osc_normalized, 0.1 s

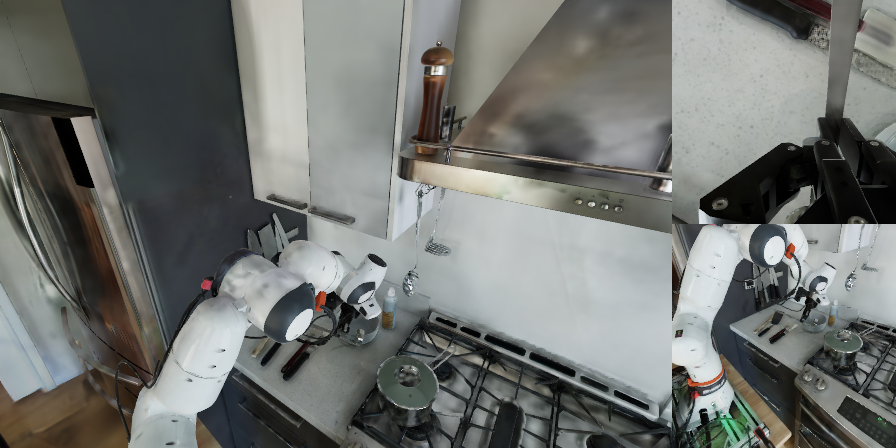R 598 91 124, -19 31 -93, 80 59 4, 13. Camera -64 -490 988, 67 60 -44, 66 -75 0

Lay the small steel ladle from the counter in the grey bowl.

[0.072, 0.037, 0.010, 0.019, 0.015, -0.069, 1.00]
